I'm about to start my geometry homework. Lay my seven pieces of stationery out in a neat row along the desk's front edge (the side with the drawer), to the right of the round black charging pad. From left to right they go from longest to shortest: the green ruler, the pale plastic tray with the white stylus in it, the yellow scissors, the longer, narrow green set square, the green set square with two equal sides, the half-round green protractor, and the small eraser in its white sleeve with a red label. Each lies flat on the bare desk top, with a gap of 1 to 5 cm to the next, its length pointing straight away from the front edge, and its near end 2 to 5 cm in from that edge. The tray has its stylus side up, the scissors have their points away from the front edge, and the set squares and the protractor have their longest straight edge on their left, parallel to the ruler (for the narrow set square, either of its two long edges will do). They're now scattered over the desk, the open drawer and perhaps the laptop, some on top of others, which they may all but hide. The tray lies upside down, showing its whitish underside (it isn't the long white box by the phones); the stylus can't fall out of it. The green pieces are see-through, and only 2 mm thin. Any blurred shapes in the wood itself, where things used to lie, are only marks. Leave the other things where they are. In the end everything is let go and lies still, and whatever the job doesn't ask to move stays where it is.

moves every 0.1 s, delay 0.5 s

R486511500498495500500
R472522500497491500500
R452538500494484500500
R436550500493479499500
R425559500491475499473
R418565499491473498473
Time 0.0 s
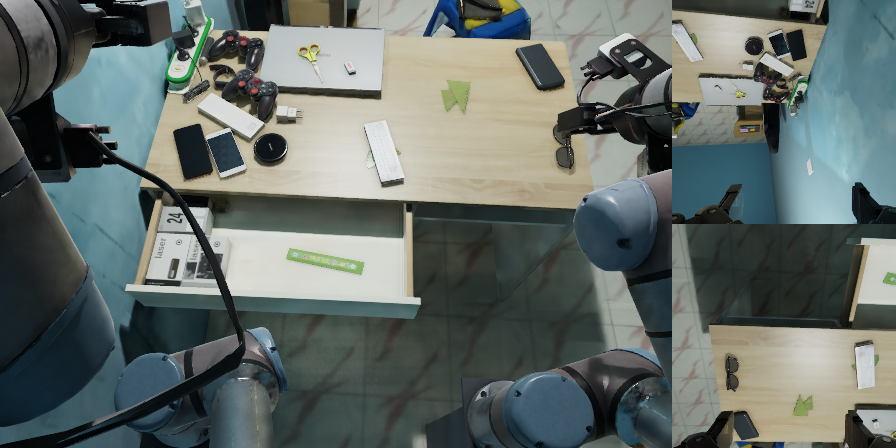C563 R591648363500588547400498504088 L442571339485556581401488491087

R414568499490471497473
R412570498490471497490
R412570498490470496481
R411571498490470496500
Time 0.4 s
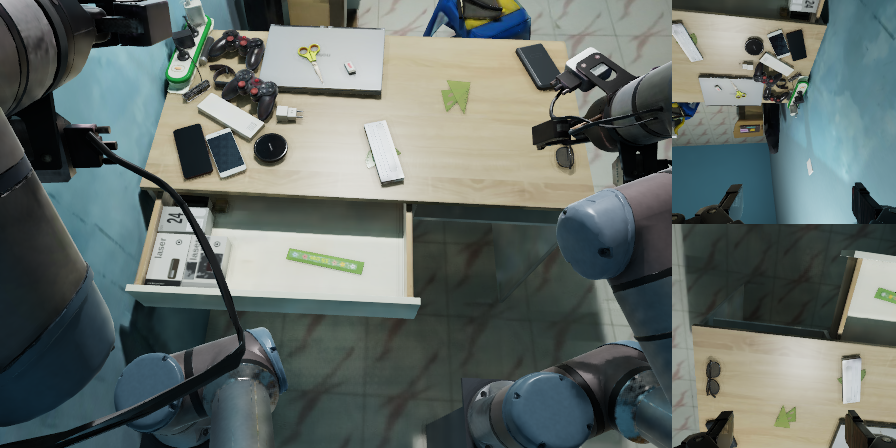C563 R580657363494590542400498491088 L442571339485556581401488491087

R412571498491470495500
R411571498491470494500
R412571498492470494500
R412571498492470493500
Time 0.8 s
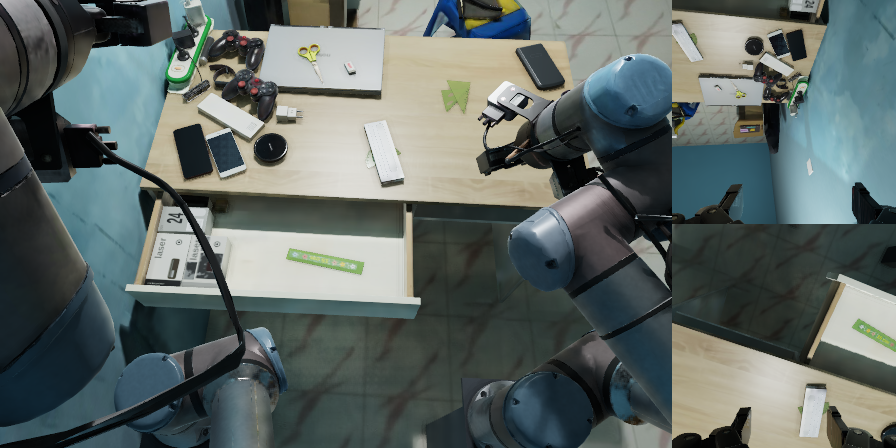C563 R559673364487594532405499468060 L442571339485556581401488491087

R412571498492470493500
R412571498493470492500
R412571498493471492500
R411571499494471492500
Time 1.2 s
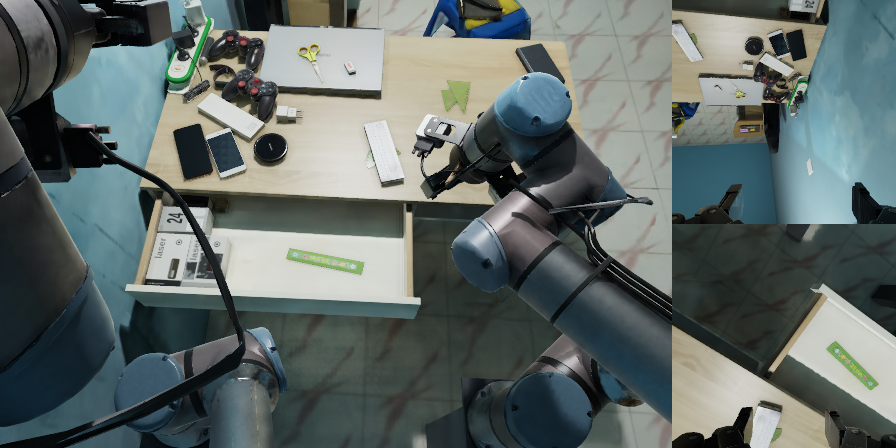C563 R537690364485596521416499445060 L442571339485556581401488491087

R414573499494471491500
R416575499495470491500
R429579499495471491500
R441583499496472491500
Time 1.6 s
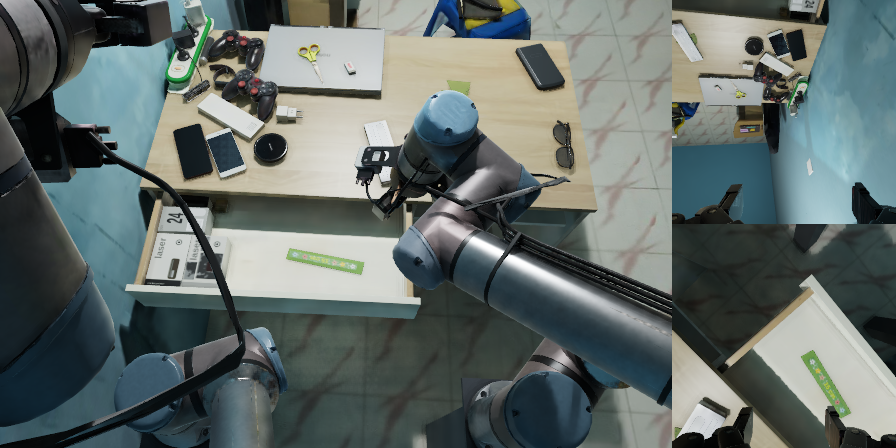C563 R516707364487598511433500426060 L442571339485556581401488491087

R459582499497475492500
R474579499498477493500
R485570500499484495500
R492562500499489497500
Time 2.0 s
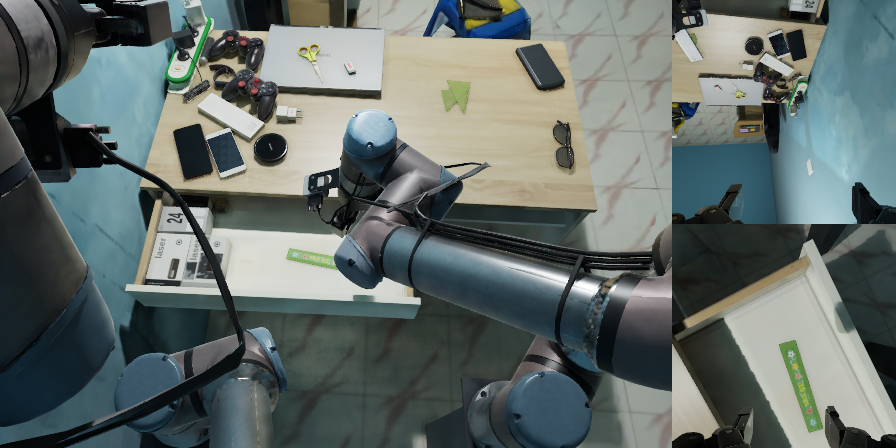C563 R498722364491600505450500413060 L442571339485556581401488491087

R496550500499494498500
R499541500499497499500
R500528500
R500518500
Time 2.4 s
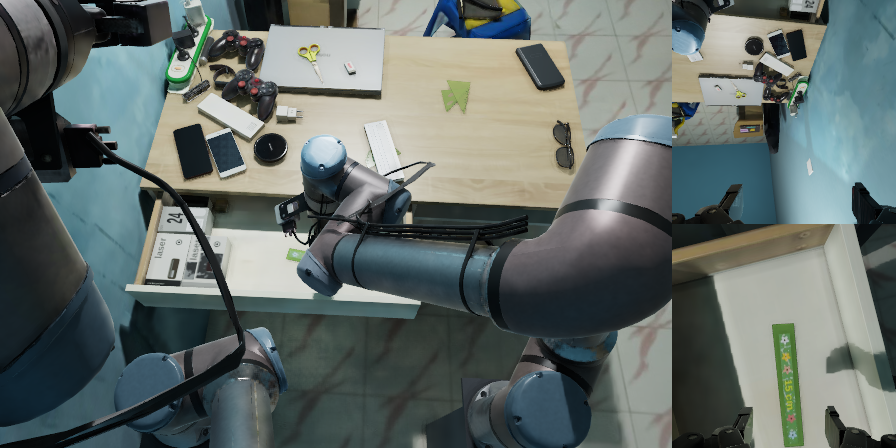C563 R487744364498600500472500404060 L442571339485556581401488491087

R500510500
R500505500
R500502500
hold
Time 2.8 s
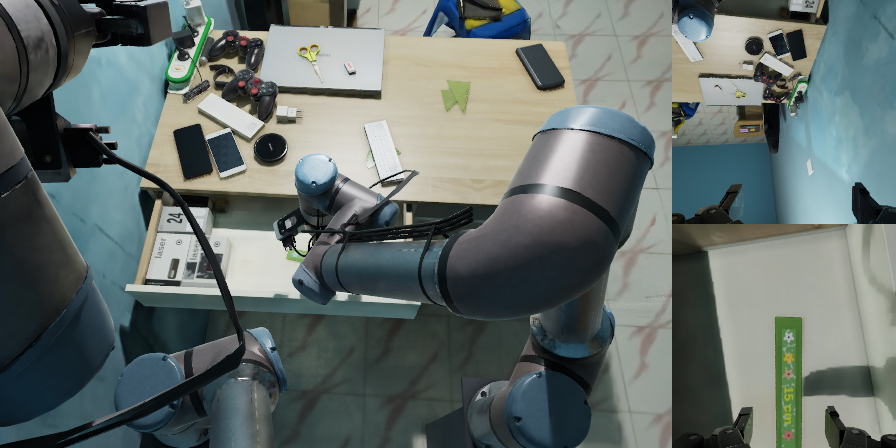C563 R486755364500600500476500403060 L442571339485556581401488491087

hold
hold
hold
hold
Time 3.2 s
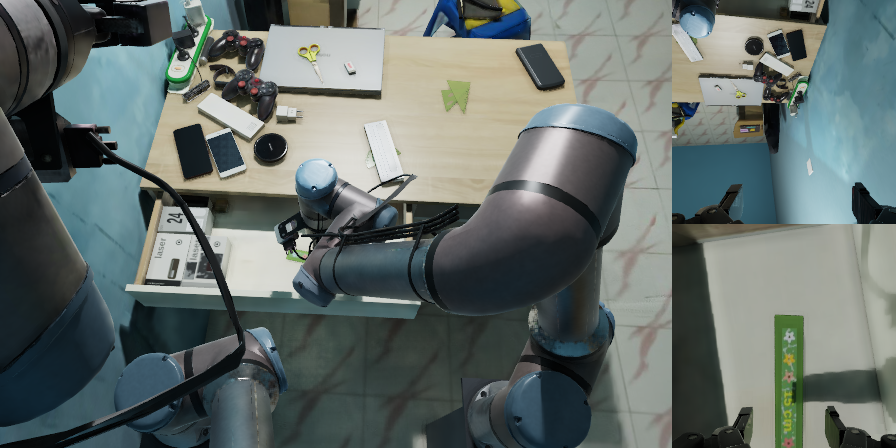C563 R486758364500600500477499403060 L442571339485556581401488491087

hold
hold
hold
hold
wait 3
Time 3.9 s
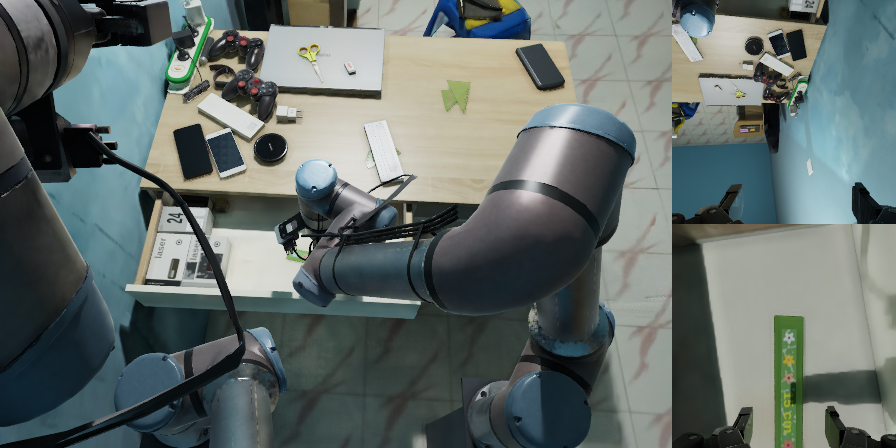C563 R486758364500600499477499403060 L442571339485556581401488491087

R499512499
R498523499
R498532499
R500537498
R500533498
R501528499
R501521499
R501516499
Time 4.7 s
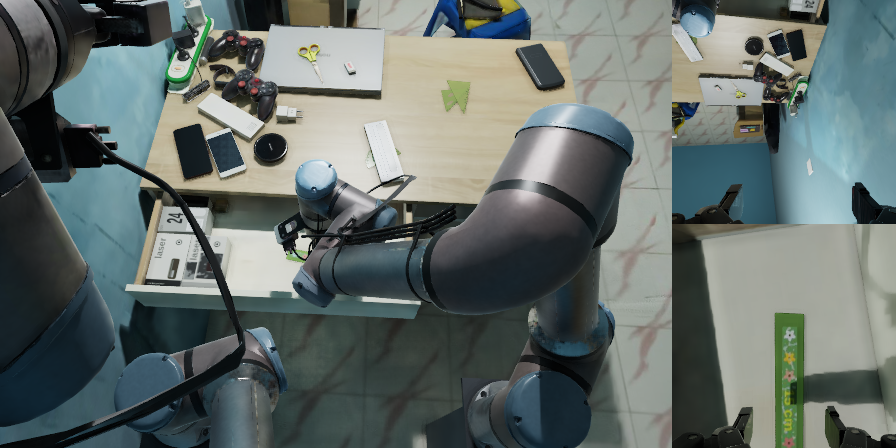C563 R485760364499600500477500403061 L442571339485556581401488491087

R501512499
R502509499
R502507499
R502506499
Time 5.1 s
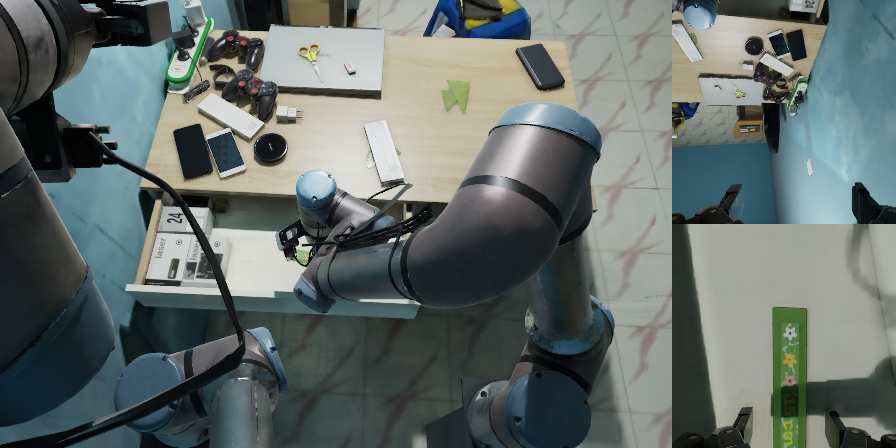C563 R485768364499600500477500403061 L442571339485556581401488491087

R502505499
R501504499
R501503499
R501503499
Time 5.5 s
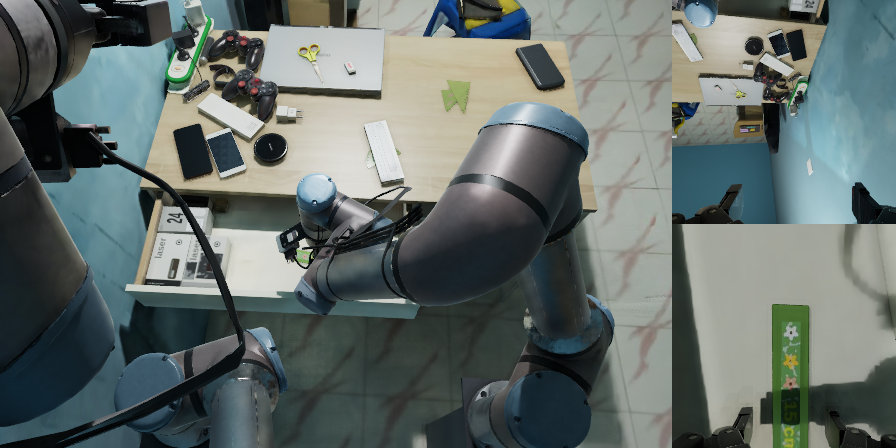C563 R485770364499600500477500403061 L442571339485556581401488491087

R501502499
R501502499
hold
hold
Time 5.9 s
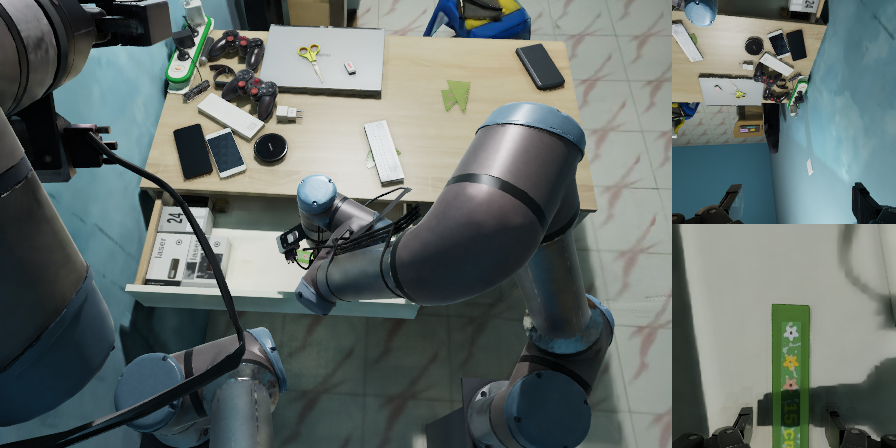C563 R485771364499600500477500403061 L442571339485556581401488491087

hold
hold
hold
hold
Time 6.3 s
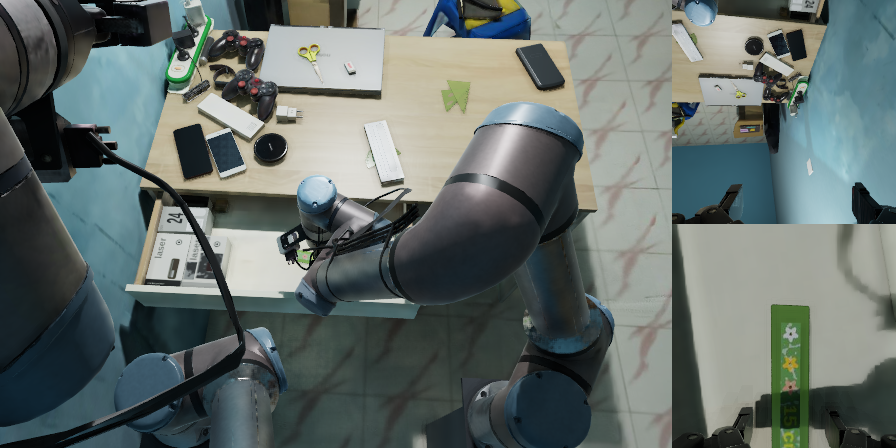C563 R485771363500600499477499403061 L442571339485556581401488491087

R500501500
R500502500
R500502500
R500503500
R500503500
R500504500
R500503500
R500503500
R500503500
R500504500
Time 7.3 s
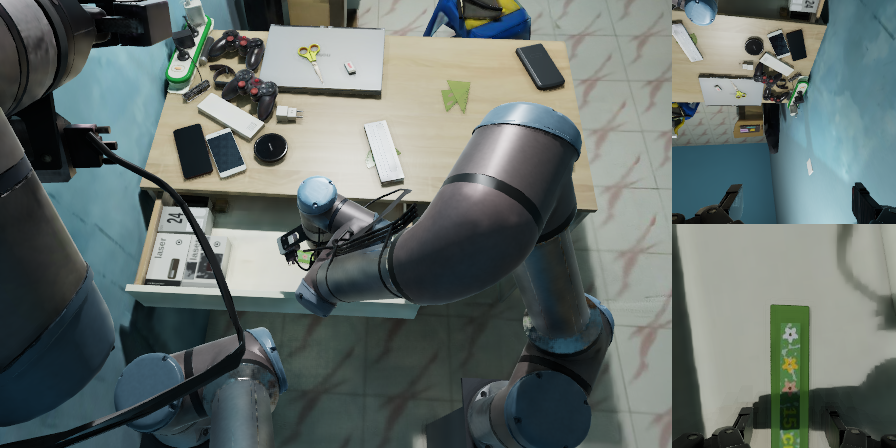C563 R485772363500600499477499403061 L442571339485556581401488491087

R500504500
R500505500
R500505500
R500504500
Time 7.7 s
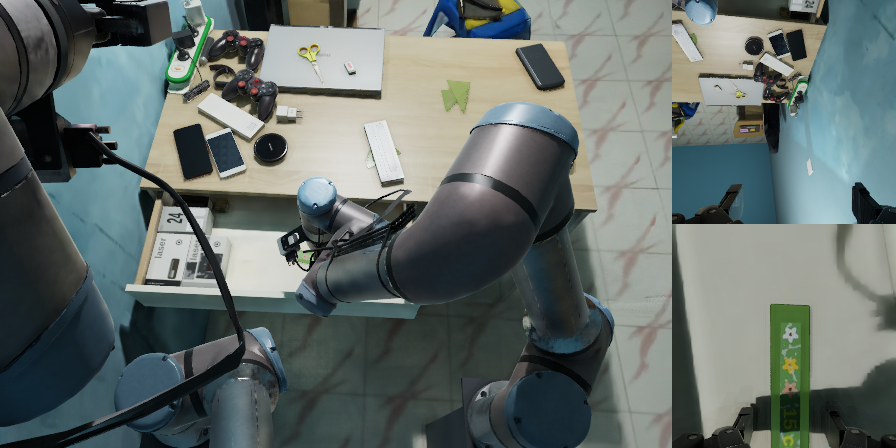C563 R485773363500600499477499403061 L442571339485556581401488491087

R500503500
R500500500
hold
R500499500
